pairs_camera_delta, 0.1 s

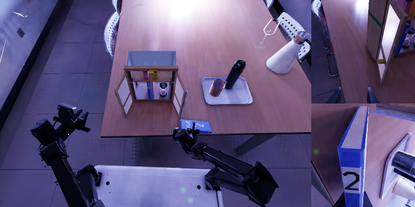R 211 150 950, 27 -33 90, 4 -93 -35, 15. L -323 42 759, 33 -59 73, 94 29 -18, 27. Camera 962, -2 -51 -86

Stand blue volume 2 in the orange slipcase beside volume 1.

R: position x=-1 y=-3 z=-1 rotation rx=+0.8 ry=-0.4 rz=+0.2 grip=-15 | L: position x=+0 y=+0 z=+0 rotation rx=+0.0 ry=-0.1 rz=+0.0 grip=+1
